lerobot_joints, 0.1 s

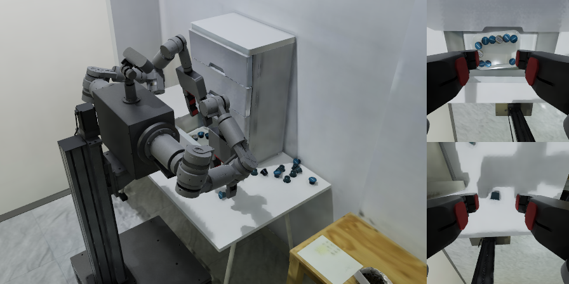R joints 161 -104 30 84 64 -120 -90, 341 -127 73, 0 -1 -100, -7 -100 1, 106. L joints -159 -93 141 -101 -54 130 -78, 466 230 231, 23 0 -97, -5 -100 -1, 106. Camera -550 -1267 1316, 49 67 -56, 81 -59 0
{"right_j1.pos": 160.6, "right_j2.pos": -104.2, "right_j3.pos": 29.7, "right_j4.pos": 83.8, "right_j5.pos": 64.1, "right_j6.pos": -120.1, "right_j7.pos": -90.4, "right_grip.pos": 100, "left_j1.pos": -159.2, "left_j2.pos": -92.7, "left_j3.pos": 140.6, "left_j4.pos": -100.9, "left_j5.pos": -54.4, "left_j6.pos": 130.1, "left_j7.pos": -78.0, "left_grip.pos": 100}

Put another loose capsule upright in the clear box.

{"right_j1.pos": 160.6, "right_j2.pos": -104.2, "right_j3.pos": 29.7, "right_j4.pos": 83.8, "right_j5.pos": 64.1, "right_j6.pos": -120.1, "right_j7.pos": -90.4, "right_grip.pos": 100, "left_j1.pos": -159.2, "left_j2.pos": -92.7, "left_j3.pos": 140.6, "left_j4.pos": -100.9, "left_j5.pos": -54.4, "left_j6.pos": 130.1, "left_j7.pos": -78.0, "left_grip.pos": 100}
